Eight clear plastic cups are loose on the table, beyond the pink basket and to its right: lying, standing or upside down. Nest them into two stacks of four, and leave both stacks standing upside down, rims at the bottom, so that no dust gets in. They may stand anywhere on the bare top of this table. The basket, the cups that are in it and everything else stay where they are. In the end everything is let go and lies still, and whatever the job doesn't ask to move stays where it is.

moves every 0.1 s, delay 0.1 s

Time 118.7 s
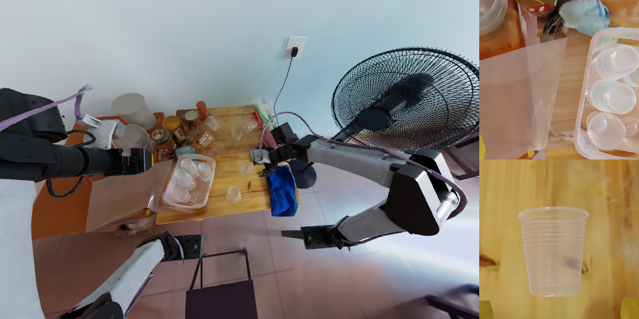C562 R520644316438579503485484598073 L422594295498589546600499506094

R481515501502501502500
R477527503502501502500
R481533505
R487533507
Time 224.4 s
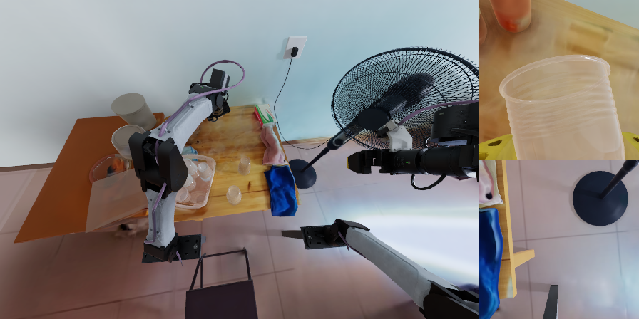C562 R599597298497589545600500506094 L475621375495580560588475541055

L535466423468500463500
L541477417464499464500
L546481413462499465500
L546485412459497468500
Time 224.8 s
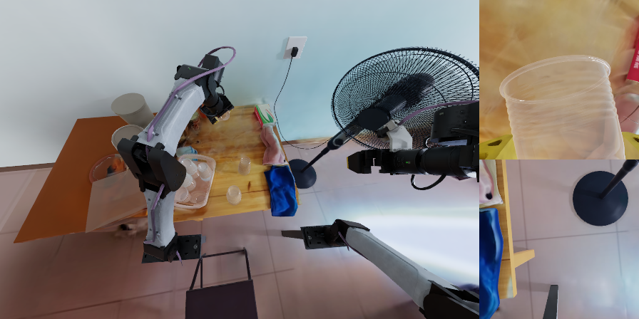C562 R599597298497589545600500506094 L484615359524590536576460551055

L544488413457496470500
L545489414456496473500
L544489416456497475500
L542488420459498479500
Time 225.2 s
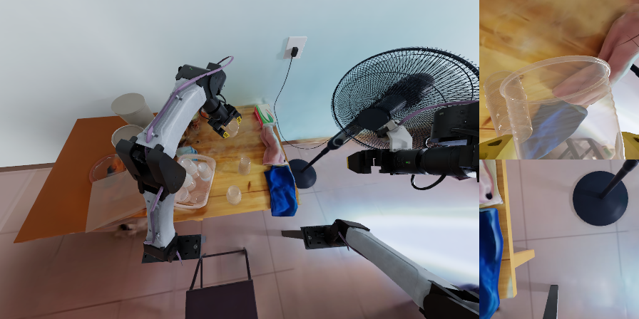C562 R599597298497589545600500506094 L496615340547588504563463568055

L540487423463498482500
L534490433469499487500
L528492442474500490500
L518497464483499493500
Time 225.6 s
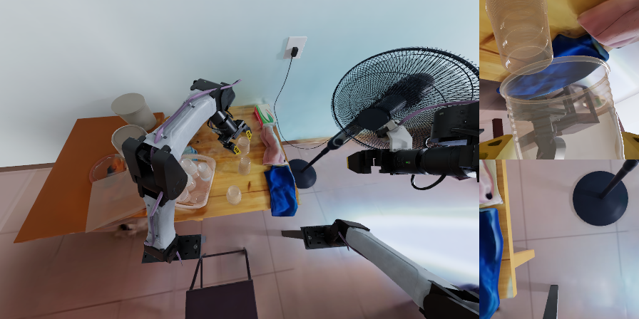C562 R599597298497589545600500506094 L507618322559577477559478578055

L509502480490498495500
L504501492495497497500
L502499497498497498500
L501493496498498498500
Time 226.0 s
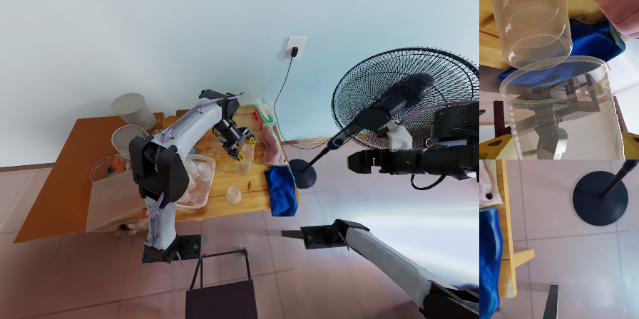C562 R599597298497589545600500506094 L510623319561574472558482579055

L500493492497498499500
L499493489495498499500
L498493488494498500500
L498492487494498500500
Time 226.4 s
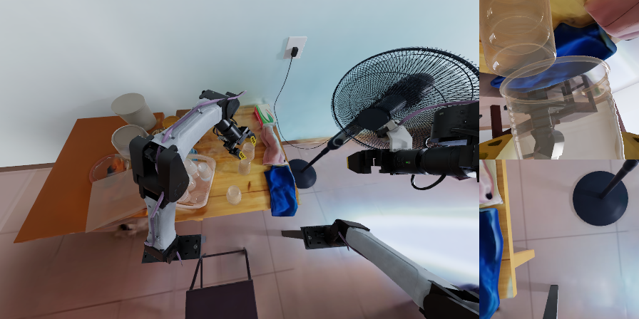C562 R599597298497589545600500506094 L511623320562574474558479579055

L498491487494499500500
L498491487494499500500
L498491487494499500500
L498491487494499500500
L498491487494499500500
L498491488495499500500
L498491490496499499500
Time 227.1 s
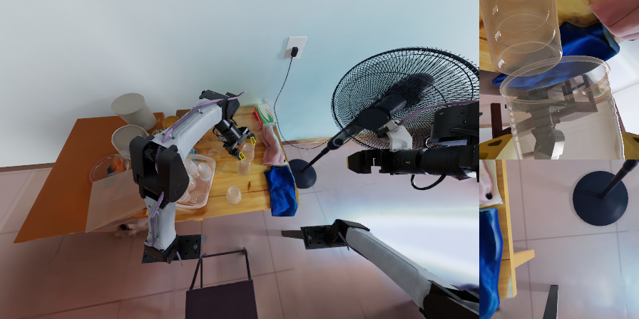C562 R599597298497589545600500506094 L511623319562574473557481580055

L499492493
L500493494
L500495495
L499495495
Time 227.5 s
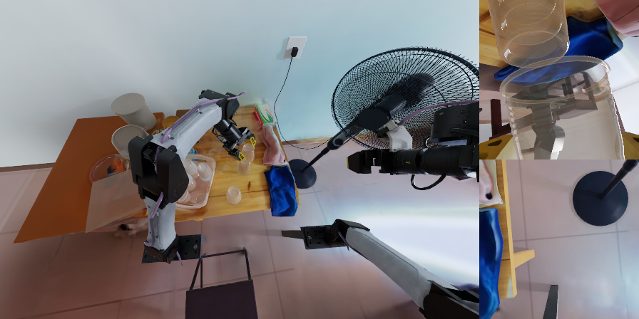C562 R599597298497589545600500506094 L511622319562573472557483580055

L499495495
L499495495
L499495496
L499495496
L500495497
L500496497
L500497497
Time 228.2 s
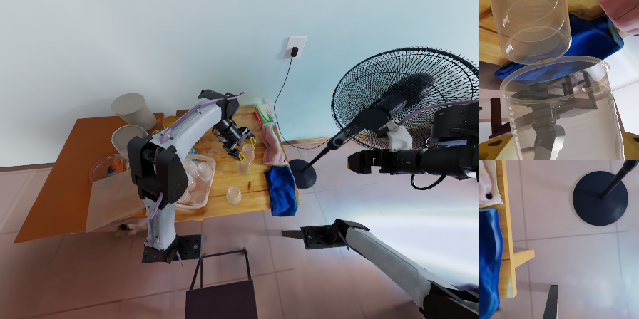C562 R599597298497589545600500506094 L511622318562573471557483580055

L500497497
L500497497
L498497498503500498500
L497497499507501497500
L497503500506500498500
L498509504505500499500
L499514505502500500500
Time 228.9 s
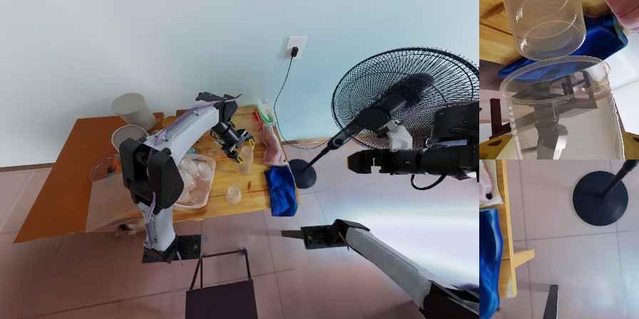C562 R599597298497589545600500506094 L510622316563572472557481580055

L499517505500500501500
L499513505
L500511504
L500511504
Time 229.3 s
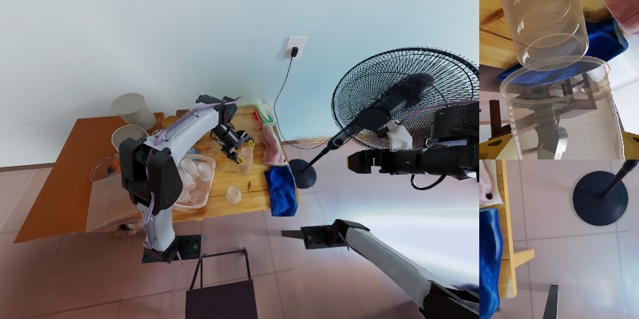C562 R599597298497589545600500506094 L509624316563572473556481580055

L499510504
L499510504
L499510503
L499510503
L499510503
L500509504
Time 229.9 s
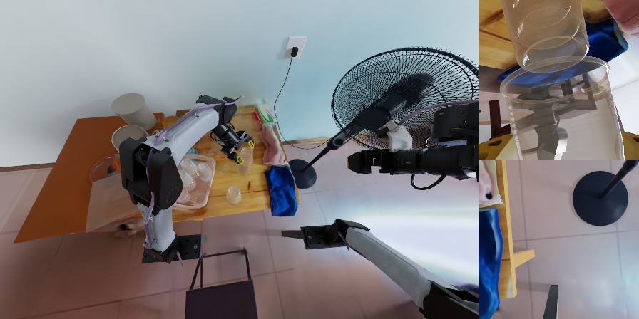C562 R599597298497589545600500506094 L509624316563572473556481580055

L500509504
L500509503
L499509503
L499509503
L499509503
L499508503
L499508503
L500508502
L500508502
L500508502
L500508502
L500508503
L500508502
L500508502
L499508502
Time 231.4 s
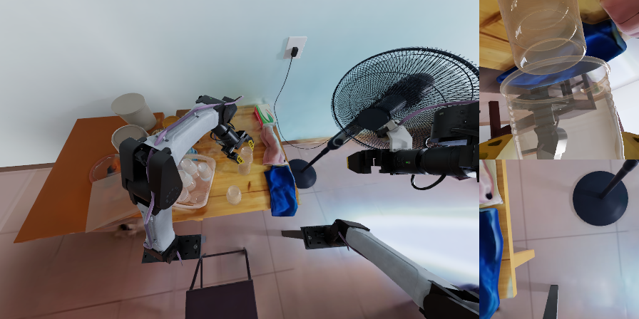C562 R599597298497589545600500506094 L509624316564572473556480580055

L499508502
L499512502499500503500
L499516502498500503500
L500513502499500502500
L500508501
L500505501
L500504501
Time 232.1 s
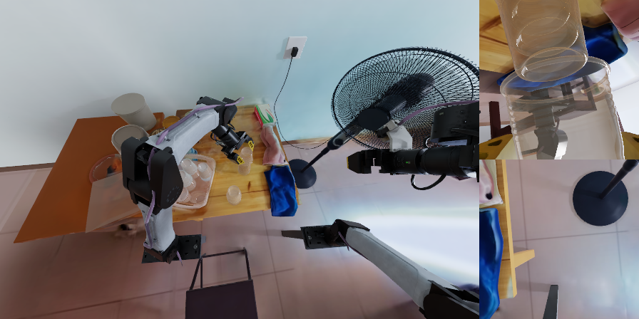C562 R599597298497589545600500506094 L509626317563573473556481580055

L500504501
L500504501
L500504501
L500504501
L500504501
L500502501
hold
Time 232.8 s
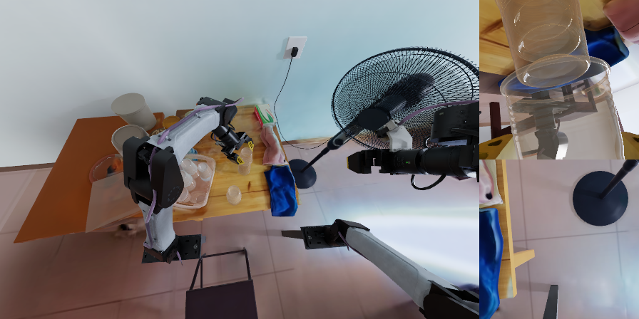C562 R599597298497589545600500506094 L509627317562573473557482580055

hold
L501498500
L501498500
L501498500
L501498500
L501498500
L501498500
L501498500
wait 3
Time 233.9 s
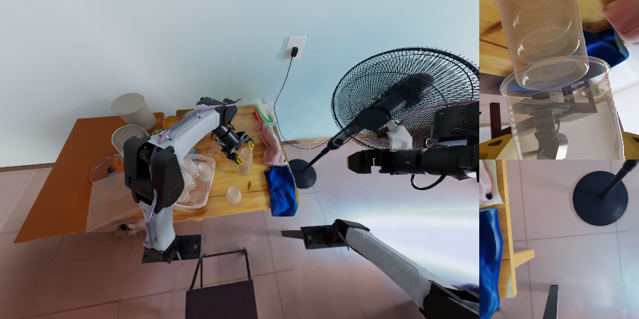C562 R599597298497589545600500506094 L509627317562573473557482580054

hold
L500502499
L501505499
L501507499498500500500
L501509499
L501512499497500501500
L501512499497500501500
L500514499497500501500
L500513499
L500513498
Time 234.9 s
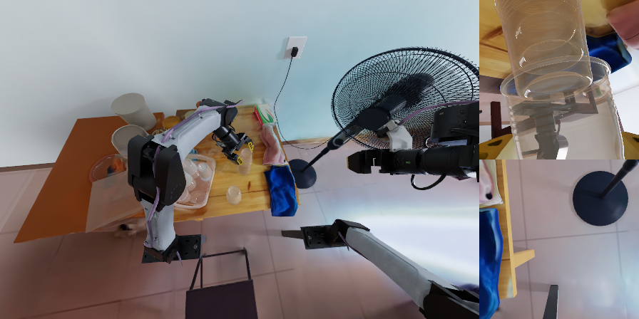C562 R599597298497589545600500506094 L509629317562573472557483581054

L500515498
L499517497
L500515498
L500516498
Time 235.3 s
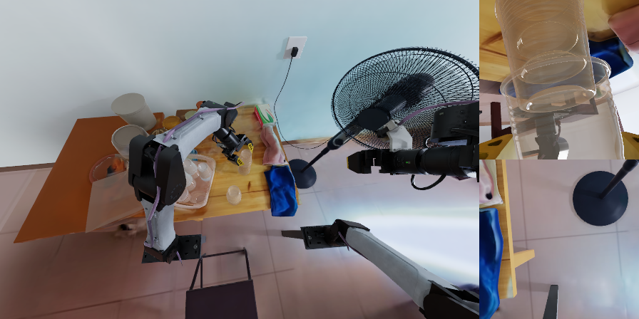C562 R599597298497589545600500506094 L509631317562573472557483581054

L500516499499500499500
L500516498
L500516498
L501515498
